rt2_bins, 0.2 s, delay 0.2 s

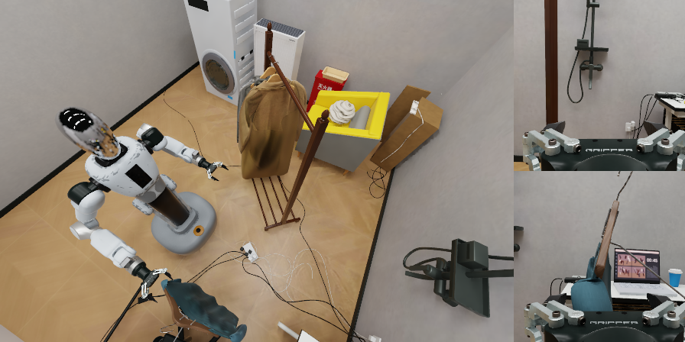R 524 -336 982, 100 3 0, 3 -100 6, 101. L 352 335 953, 100 3 -6, 3 -100 5, 101. Camera 877 -83 2074, -27 43 -86, 84 54 0

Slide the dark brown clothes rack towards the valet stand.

0 130 131 142 146 128 125 0 149 143 134 128 126 128 0
